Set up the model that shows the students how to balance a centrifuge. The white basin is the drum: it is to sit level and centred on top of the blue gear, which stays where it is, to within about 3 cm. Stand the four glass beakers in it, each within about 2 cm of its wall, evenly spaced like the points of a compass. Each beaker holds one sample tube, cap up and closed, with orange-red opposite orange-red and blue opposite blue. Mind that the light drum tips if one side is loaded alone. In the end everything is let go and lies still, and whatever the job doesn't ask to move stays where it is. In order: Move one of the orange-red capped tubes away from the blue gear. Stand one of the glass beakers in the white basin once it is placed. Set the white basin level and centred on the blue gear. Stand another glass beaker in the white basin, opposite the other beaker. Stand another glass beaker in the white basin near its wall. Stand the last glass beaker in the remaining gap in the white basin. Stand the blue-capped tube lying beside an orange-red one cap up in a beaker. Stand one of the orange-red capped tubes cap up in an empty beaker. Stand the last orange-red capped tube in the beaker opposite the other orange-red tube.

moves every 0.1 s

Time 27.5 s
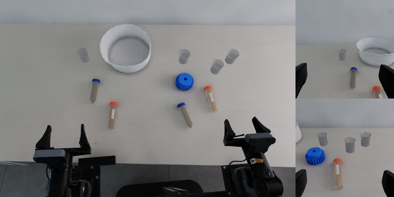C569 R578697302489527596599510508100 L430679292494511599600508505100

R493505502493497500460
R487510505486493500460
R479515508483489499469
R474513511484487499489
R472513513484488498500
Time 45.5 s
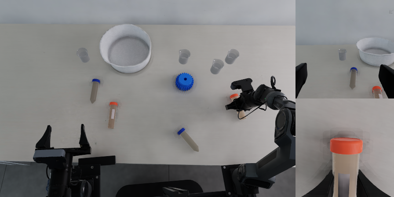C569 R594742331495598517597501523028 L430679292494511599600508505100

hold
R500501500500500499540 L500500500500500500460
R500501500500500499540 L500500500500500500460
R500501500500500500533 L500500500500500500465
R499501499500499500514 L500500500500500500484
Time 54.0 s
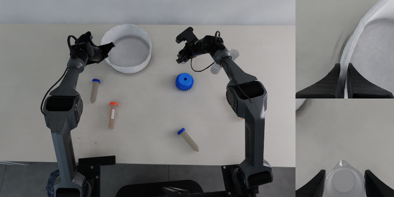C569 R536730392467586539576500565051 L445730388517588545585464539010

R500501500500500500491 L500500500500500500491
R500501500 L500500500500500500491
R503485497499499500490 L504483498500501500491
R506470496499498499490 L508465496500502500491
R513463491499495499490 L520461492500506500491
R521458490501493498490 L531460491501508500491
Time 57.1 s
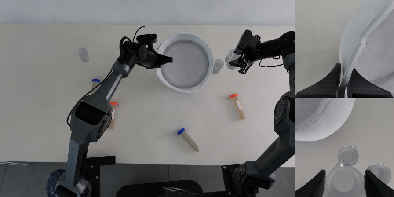C569 R581702367456585530548494588051 L507712366538588528592465482009

R507491492 L511500495499503499492
R507492492502498501490 L512500495499503499492
R507492493502498501490 L512500495499503499492
R505492494 L509499496499503499492
R502492495 L506499497
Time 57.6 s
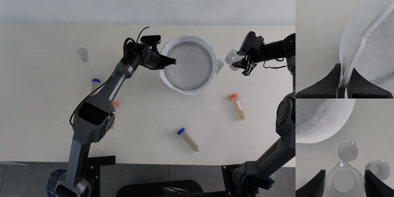C569 R584702366456584531547493588051 L510712365539588526592465480009

R500492495 L504499498
R500492496 L503498498
R500492496 L503498498
R500492496 L502498498
R500493497
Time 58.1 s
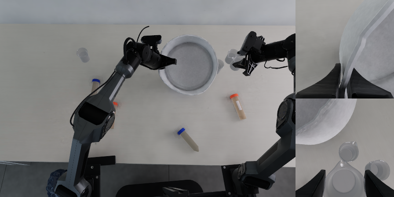C569 R584700365455584531546492588051 L511712365540588525591465479009

R500496498
hold
hold
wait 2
L502503490496494501492
L504505481491487501492
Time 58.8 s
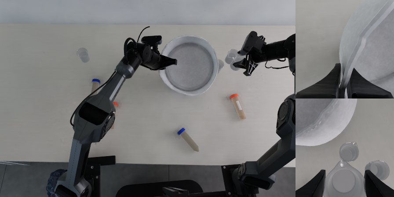C569 R584699365455584531546492588051 L511712363539589524592464482009

L505507472488482502492
L504507469487480504492
L503506471488480505492
L501505475490481505492
L499504479493484504492
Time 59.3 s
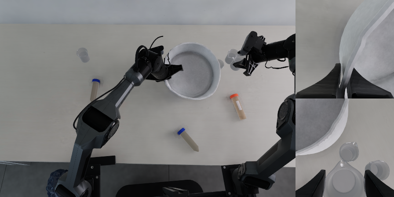C569 R584699365455584531546492588051 L514715351529594518594469512009

L497502487496490503492
L497503491498493502492
L496504493498494502492
L497505494499494502492
L498505495499494502492
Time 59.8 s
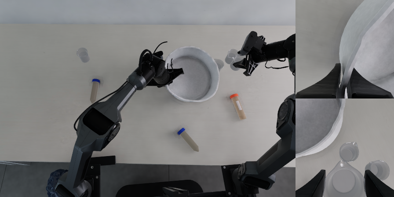C569 R584699365455584531546492588051 L515717347525596515593472522009

L498505495500495502492
L499504496500495502492
L498505496500495502492
L497505497500496502492
L496504499
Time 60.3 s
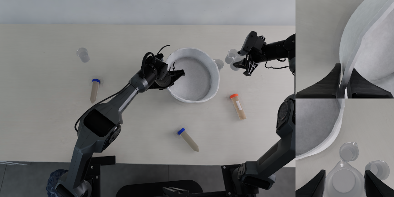C569 R584699365455584531546492588051 L516718345524596516592473528009

L495504500
L495504500
L495504500
L495504500
L495504500
L495504500
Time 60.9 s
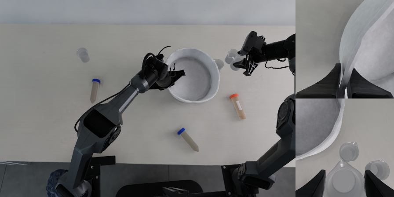C569 R584699365455584531546492588051 L516718345523596517592473528009

L495504500
L496503500
L496503500
L497503500
L498503499
L498503499
L498502499
L498503499
L498502500
L499502500
L499502500
L499502500
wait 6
L499499499496498498492
L499497498493495496492
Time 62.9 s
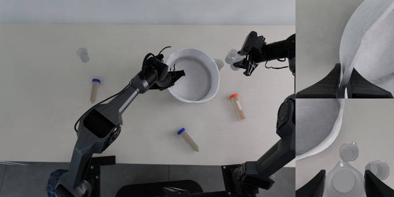C569 R584699365455584531546492588051 L515718345523596517592473529009

L499496497491493494492
L499496497489492493492
L501499497490493492492
L502501497490493492492
L503501497493495493492
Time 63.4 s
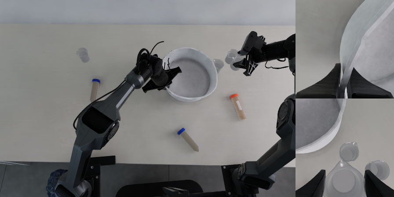C569 R584699365455584531546492588051 L514719344529595507586471541009

L504499498496497495492
L504498498498499497492
L504498499
L504498499
L504498499
L503498499
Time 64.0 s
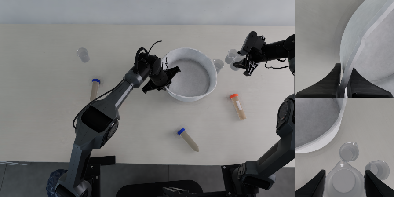C569 R584699365455584531546492588051 L514719344531595505585470544009

L503498499
L503498499
L503498499
L503498499
L502498500
L502498500
L501498500
L501498500
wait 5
L500499501500500500540
L500499501500500500540
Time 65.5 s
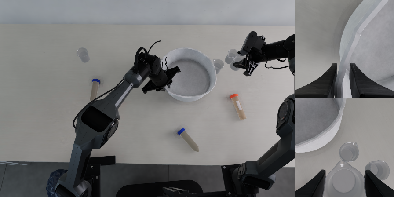C569 R584699365455584531546492588051 L514720343531595503585471544028

L501498501500500500540
L502496503502499499535
L502496503502499499521
L501497503502499499508
L501497502
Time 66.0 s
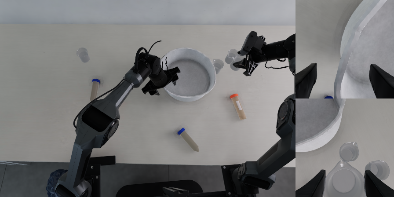C569 R584699365455584531546492588051 L514720343530595503585471545073

L501497502
L500498501
L492478499503500498500
L485459498505500497500
L470453505510501498500
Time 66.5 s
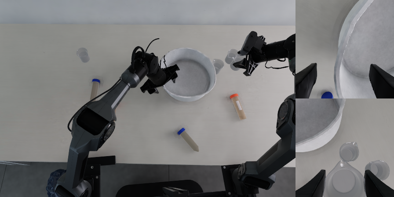C569 R584699365455584531546492588051 L512712343533594508584467544073

L456456513512502499500
L451474517512503502500
L453488519511502504500
L457496518511502506500
L470499513508502505500
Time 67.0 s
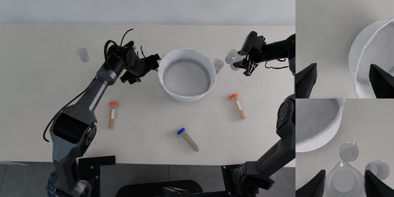C569 R584699365455584531546492588051 L494702351532592522584462538073

L471501513508502505500
L467502515509502505500
L461504518510502506500
L468503515507502505500
L468504515507502506500
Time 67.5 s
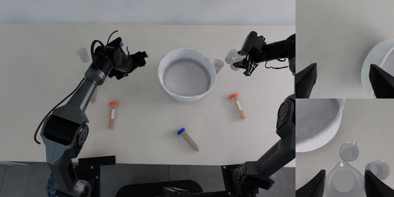C569 R584699365455584531546492588051 L481703357528591531587462533073

L466506516508502507500
L462507517509502508500
L470506513507502506500
L468506514507502507500
L466507516508502508500
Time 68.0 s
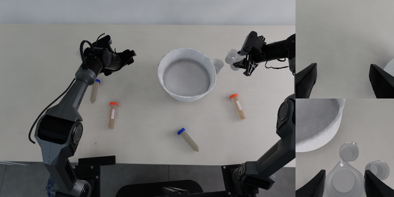C569 R584699365455584531546492588051 L469705363522589540590466528073

L462508518509502509500
L470506514506502507500
L469507514506502507500
L466510515506503508500
L461514517506503510500
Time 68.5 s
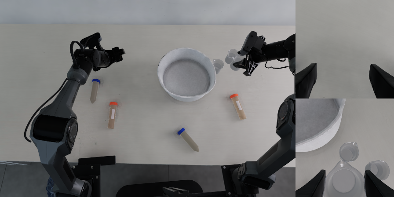C569 R584699365455584531546492588051 L456706370515586549593471523073

L470513513504502508500
L469515513504502509500
L467516515504503510500
L462517517505504511500
L470515513503503508500
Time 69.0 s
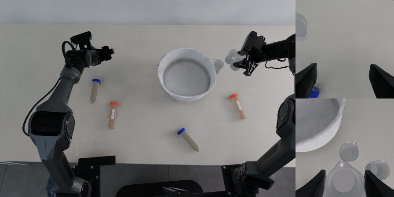C569 R584699365455584531546492588051 L442710377507583556596479519073

L469514513503503509500
L467515515504503510500
L465516518505504511500
L471512515504503509500
L474510514503503508500
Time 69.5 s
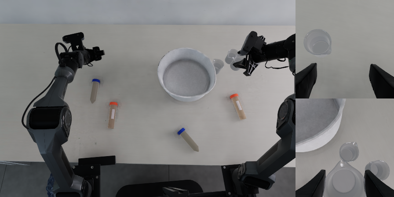C569 R584699365455584531546492588051 L430716382500580559598489515073

L478508513503503507500
L480508512503503507500
L483508510503503506500
L485507509502502505500
L487506508502502504500
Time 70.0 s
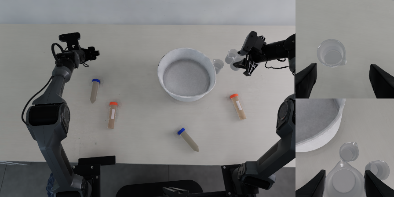C569 R584699365455584531546492588051 L424718385496578562599495512073

L489505508501502504500
L490505507501502504500
L490505507501501504500
L490505506501501504500
L492504506501501503500
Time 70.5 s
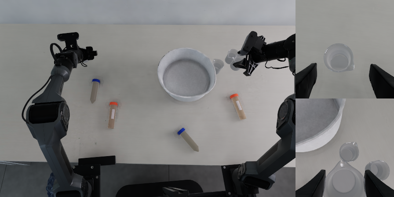C569 R584699365455584531546492588051 L420720387494577563599499511073

L495503504
L497502504
L498502503
L498503503
L498503503
L498502502
L499501501
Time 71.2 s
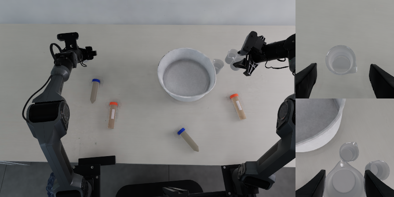C569 R584699365455584531546492588051 L420720388494577564599500510073

hold
hold
hold
hold
L498507507
L497513512
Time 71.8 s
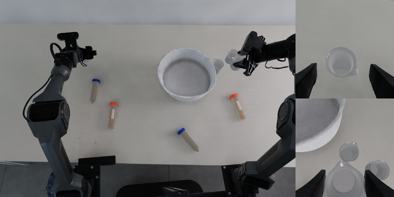C569 R584699365455584531546492588051 L419721389494577564599500510073

L496516513
L497512508
L498509507
L499507507
L499506508
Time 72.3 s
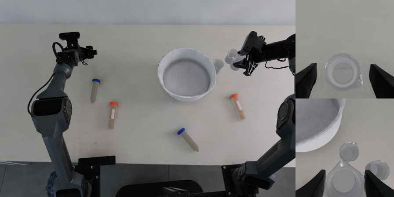C569 R584699365455584531546492588051 L418726393493577564600501510073

L499507506
L500507506
L500507505
L500506505
L500505503
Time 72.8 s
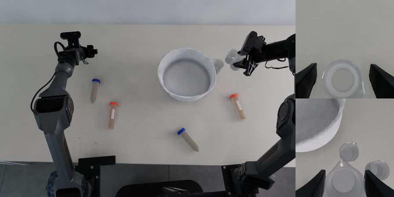C569 R584699365455584531546492588051 L418729396493576564600501510073

L501503501
hold
hold
hold
L501500499500499499469
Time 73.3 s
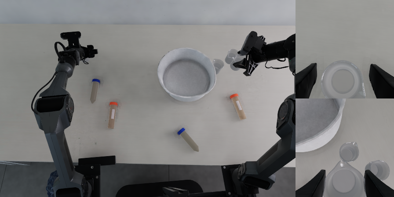C569 R584699365455584531546492588051 L418730396493576564600501510066

L500500499500499499469
L501500499500500499483
L501500499500500499490
L500500499500500499491
L500500499500500500491
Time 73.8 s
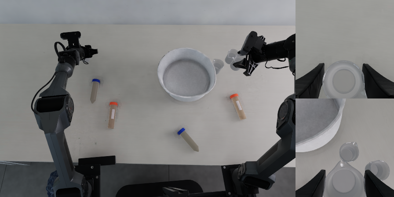C569 R584699365455584531546492588051 L418730396494576564600500510053

R498496500502499499490 L505486497500502500490
R495492499503499498490 L511473495499503500490
R494491499504498498490 L512468495499504500490
R492490499504497498490 L521466494500507501490
R491491500504497498490 L533469493500511501490
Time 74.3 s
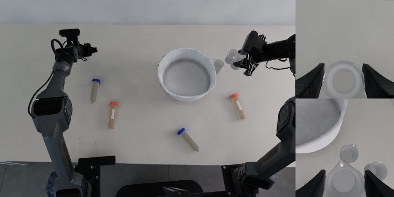C569 R582696364455583533545489589051 L421722394496578563600500506052

R490490500504496497490 L542472491499513502490
R493492500504497498490 L536480491499511502490
R492493500504497498490 L535481490498511502490
R492493500504496497490 L536480489498512501490
R490492500504496497490 L540477487498514502490
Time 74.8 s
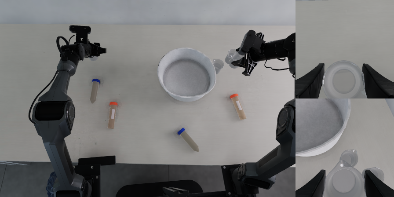C569 R579693363455583534541485590051 L434714390504579561600502490052

R491494501503496498490 L533480490499511501490
R492494501503496498490 L534480490500512501490
R491494500503496498490 L536479488499513501490
R489492500504495497490 L540477487499515502490
R490493500503496497490 L533480489500512501490
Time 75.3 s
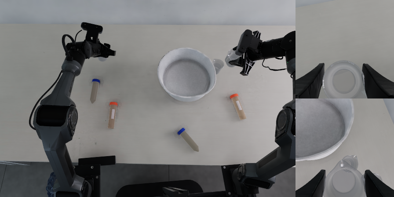C569 R576690362455582534537482591051 L447708385513581558596503474052

R490494500503495498490 L534478490500513501490
R490494500503495498490 L536475490501514501490
R489493499503495498490 L540472488500516501490
R490493500503496498490 L533475491501512500490
R489494500503495498490 L533474491502513500490
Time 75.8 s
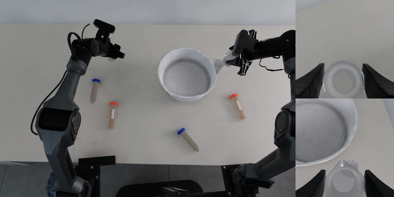C569 R572689362454582534533480592051 L459701381522582553590504457052

R488494500502494498490 L535474490502514500490
R487494499502494497490 L541472488501517501490
R490495499502495498490 L531476491501513501490
R489497498502495498490 L532476490502513500490
R487496498502494498490 L534477488502515500490
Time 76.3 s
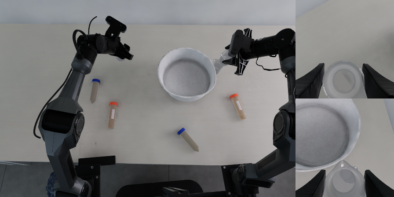C569 R568687362453582533527478594051 L471694377530582549581504442052

R486496498502494498490 L537475487502517500490
R483497497502493498490 L542474486502519500490
R482497497503493498490 L544475485502520500490
R484497497503494498490 L539481486502518500490
R484499497502494497490 L541488485502518500490
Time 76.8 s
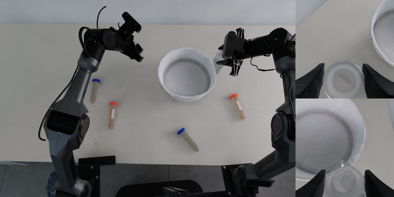C569 R562686360452582531520476595051 L486685372542580543565506424052

R483502497502493497490 L543491485502519500490
R485503497502494497490 L538492487502517500490
R485505498501494498490 L540494486502518500490
R485507499501494498490 L543496485502519499490
R487508499501495498490 L539498486502518499490
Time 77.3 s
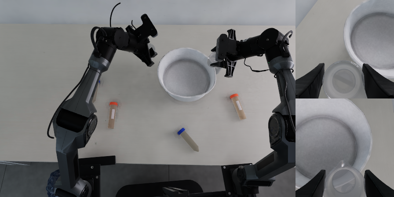C569 R555687358451583527511475596051 L501683367551579534546509411052

R488511500500495497490 L541503485502518499490
R489514500499495497490 L542507485502518499490
R489515501499496497490 L541509485502518499490
R491515502499496498490 L536512486502515499490
R493514502499497498490 L530512488501512499490
